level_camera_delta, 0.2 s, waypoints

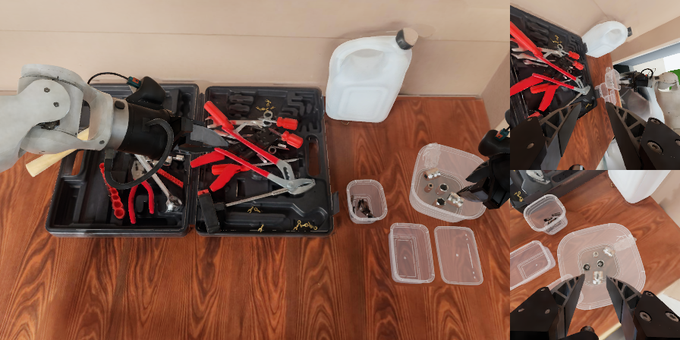R 404 701 336, -28 94 19, 60 1 80, 35. L -68 584 353, 81 57 15, 59 -77 -25, 38. Camera 788, 0 88 47, 100 0 0

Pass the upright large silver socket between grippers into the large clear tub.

R508468500501501499501 L500500500500500500501
